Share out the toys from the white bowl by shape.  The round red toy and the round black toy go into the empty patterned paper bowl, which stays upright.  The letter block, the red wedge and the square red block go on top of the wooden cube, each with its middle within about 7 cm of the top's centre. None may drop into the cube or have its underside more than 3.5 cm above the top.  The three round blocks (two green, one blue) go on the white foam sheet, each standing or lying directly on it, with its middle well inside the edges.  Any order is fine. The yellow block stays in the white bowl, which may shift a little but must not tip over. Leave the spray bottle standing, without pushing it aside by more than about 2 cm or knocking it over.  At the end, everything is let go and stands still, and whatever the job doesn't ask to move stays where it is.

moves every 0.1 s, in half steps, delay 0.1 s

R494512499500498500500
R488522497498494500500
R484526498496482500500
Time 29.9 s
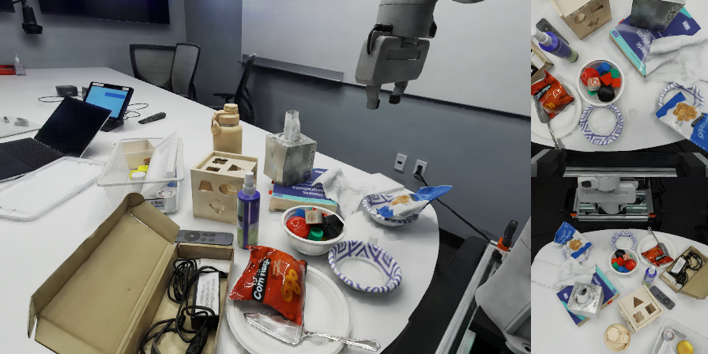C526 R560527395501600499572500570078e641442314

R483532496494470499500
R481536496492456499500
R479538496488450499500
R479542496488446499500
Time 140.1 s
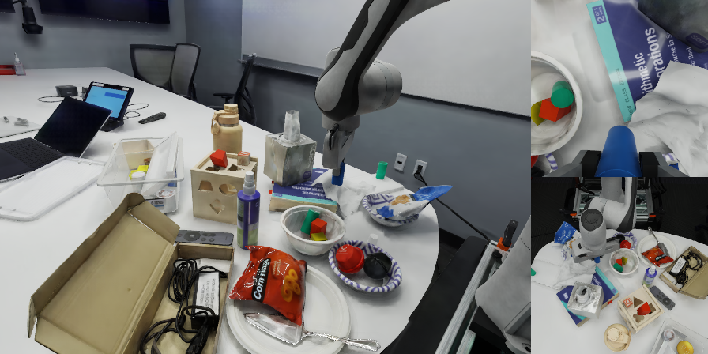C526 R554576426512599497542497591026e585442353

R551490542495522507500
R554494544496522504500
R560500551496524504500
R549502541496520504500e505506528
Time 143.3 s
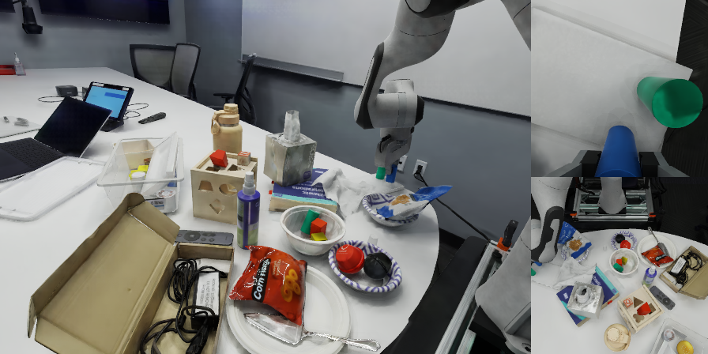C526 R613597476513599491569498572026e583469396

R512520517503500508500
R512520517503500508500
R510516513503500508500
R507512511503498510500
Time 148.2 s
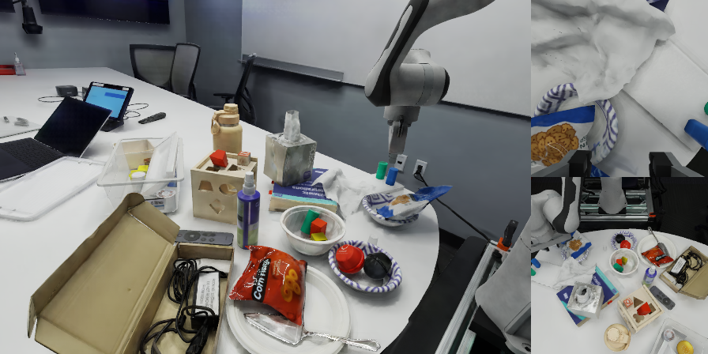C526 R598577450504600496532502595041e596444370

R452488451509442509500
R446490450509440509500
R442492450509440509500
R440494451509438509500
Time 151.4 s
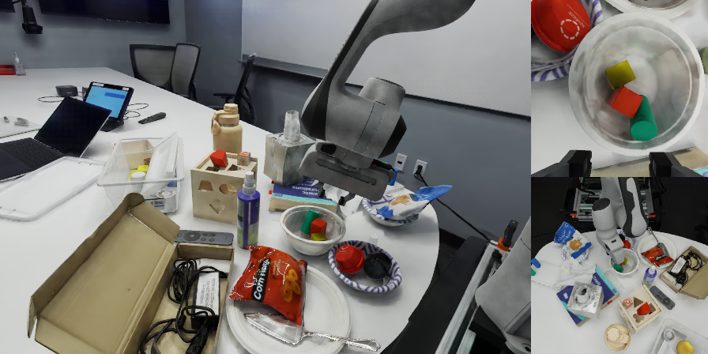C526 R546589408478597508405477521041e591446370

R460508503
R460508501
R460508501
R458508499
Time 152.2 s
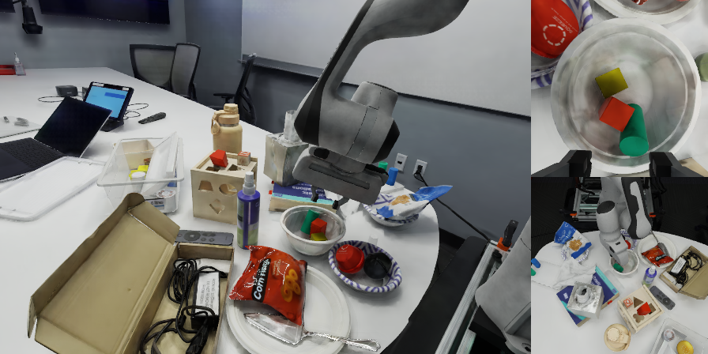C526 R542590406478597508405477519041e588448372

R475502509e498510518
R477502511
R483502510
R487502510
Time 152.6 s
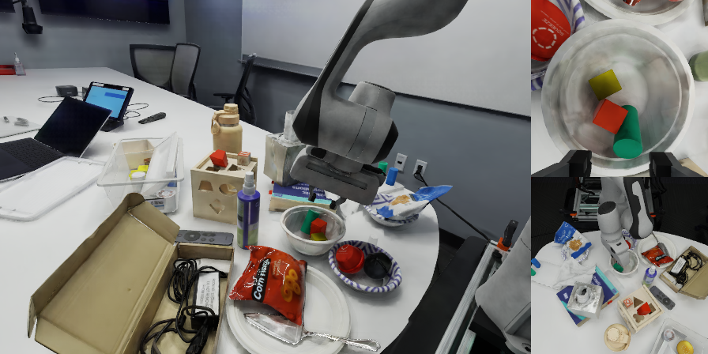C526 R540590406478597508405476521041e588448373

R493502507
R498502504
hold
hold
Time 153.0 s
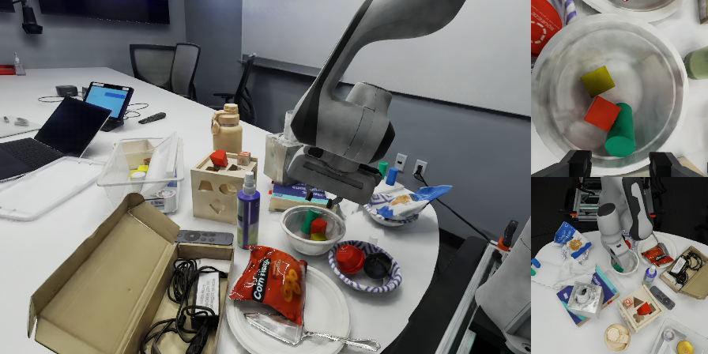C526 R539591407477597508405475521041e588449374

hold
hold
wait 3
R496506500504506498500e494512515
R490514501508510497500e481522524
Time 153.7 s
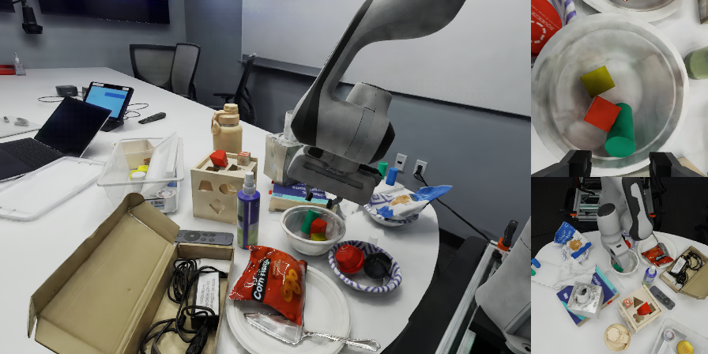C526 R539591407476597508405475521041e588449375

R488532501508510497500e482540550
R488546497504506498500
R490552501
R493550507
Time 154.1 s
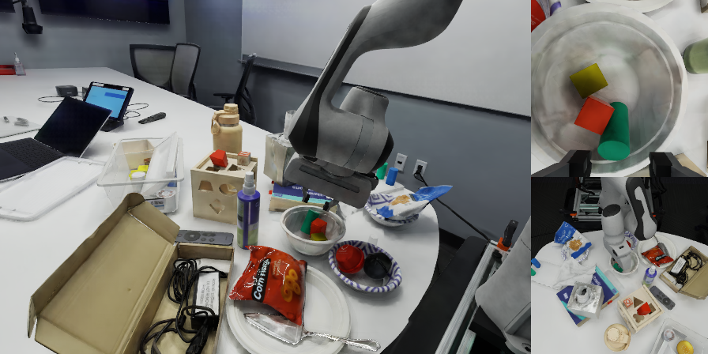C526 R537593407478597513406475523041e587452379

R493542511
R493534511
R493528509
R493524507
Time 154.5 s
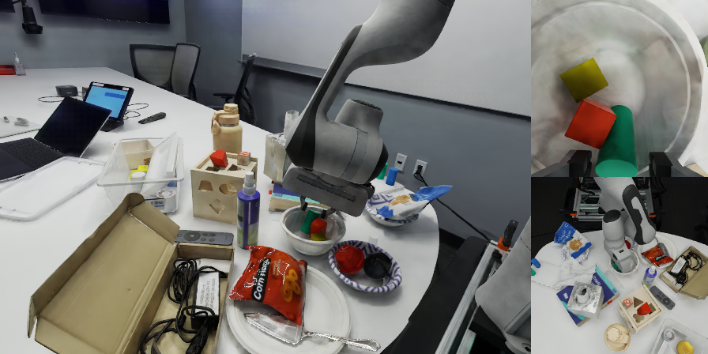C526 R536599408478597513406476524041e585458386

R498518502
R504512502
R504508500
R504506502
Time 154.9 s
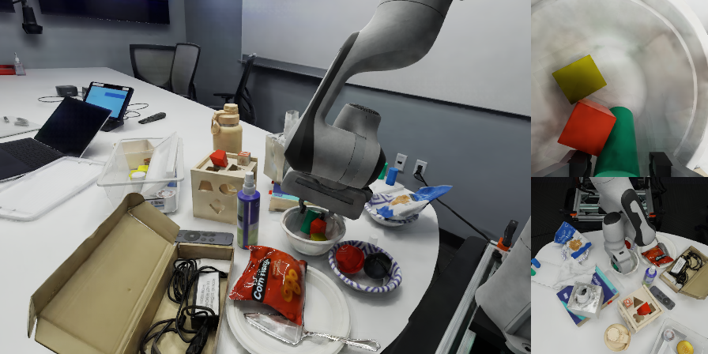C526 R536601408478597513406476524041e585460388

R504504502
R504504500
R504504500
R504504500
R504504500
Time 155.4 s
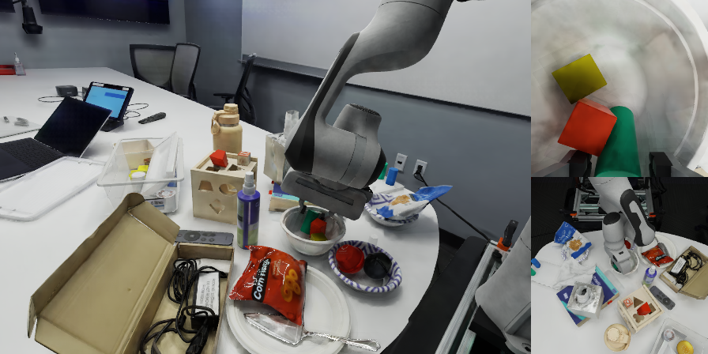C526 R536601408478597513406475525041e586461389

R504504500
hold
hold
hold
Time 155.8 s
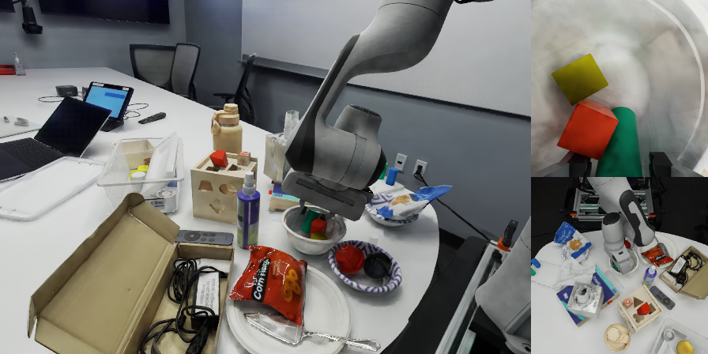C526 R537601408478597512406476525041e586461390

hold
hold
R500498500500498498494
R500498500500498498494
R500498500500498498489
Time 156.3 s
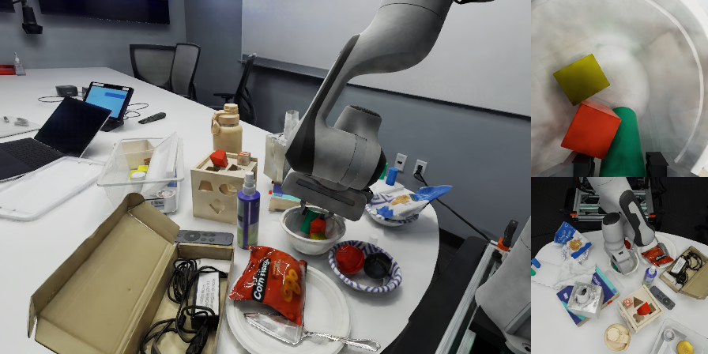C526 R537601408478597512406476525034e586461390

R500498500500498498489
R500498500500498498489
R500498500500500500489
R500498500500500500494
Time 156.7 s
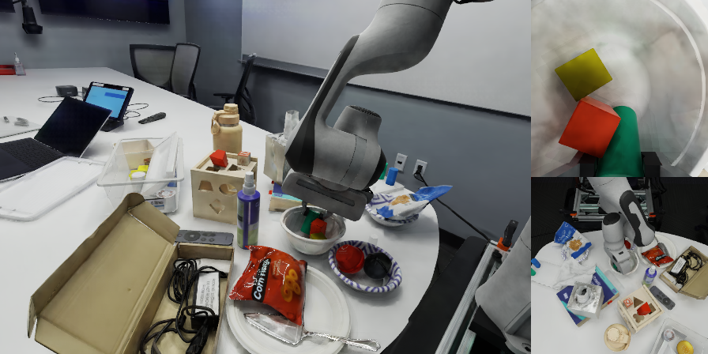C526 R537602408478597513406476524029e586461390

R500498500498500500494
R500476500498500500494
R500454500498500500504
R500428500
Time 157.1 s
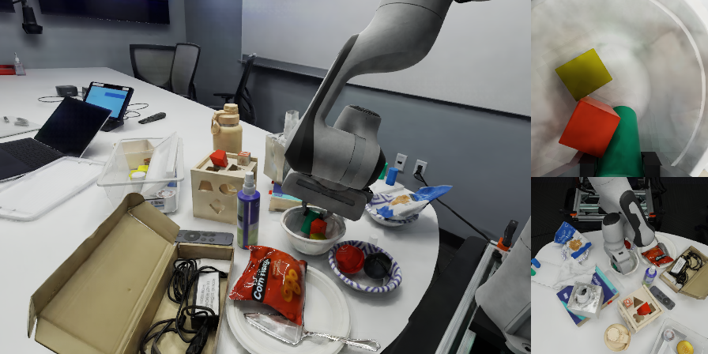C526 R537601408479597511406476524029e585460387

R498404502
R496398500
R497400494
R506410485
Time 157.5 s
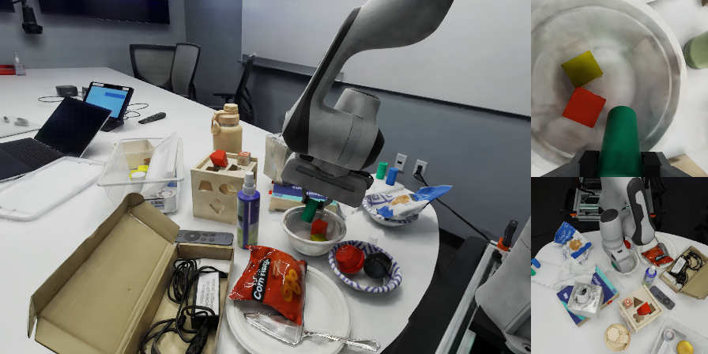C526 R535592410478597511406476523029e583451373

R516426480
R524456483
R527478487
R523492489
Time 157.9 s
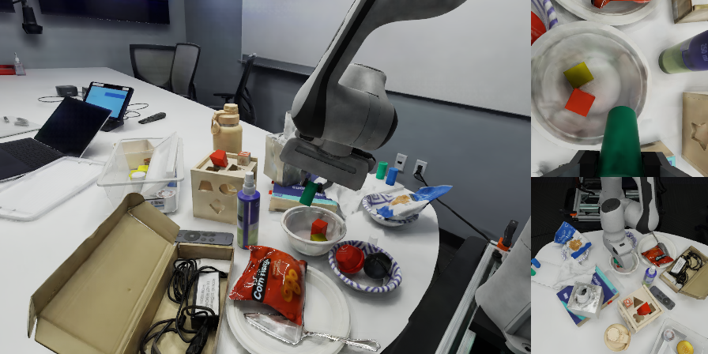C526 R534581409477597512406475523029e586444359

R519500492
R515502494
R513500492
R507496495
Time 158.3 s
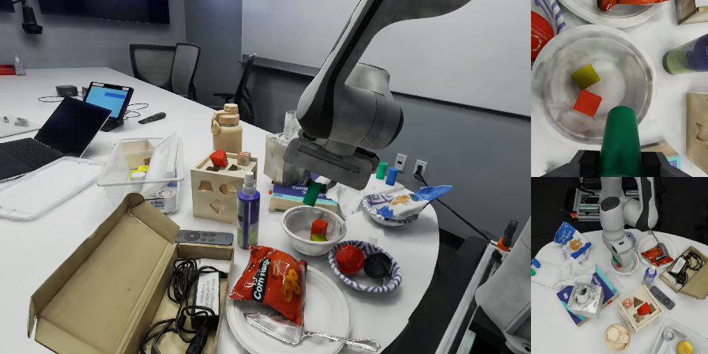C526 R536581408478597511406476524029e587443358

R504494500
R502494502
R500496504
R500498504
